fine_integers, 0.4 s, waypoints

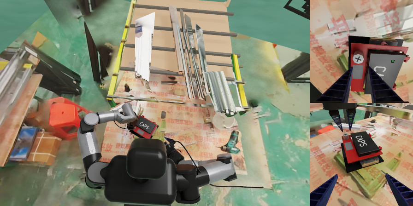R 251 -98 132, 65 62 -43, 69 -72 1, 102. L 375 118 115, 0 1 -100, 92 -39 -1, 35. Camera 10 -49 1379, 42 1 -91, 5 -100 1
25082,-9756,13204,-22000,-8982,-13901,10236,37512,11799,11523,-26119,-17332,2,3487

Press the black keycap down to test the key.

25094,-9741,13215,-21999,-8990,-13904,10339,40528,3567,10620,-21888,-22585,11,2599
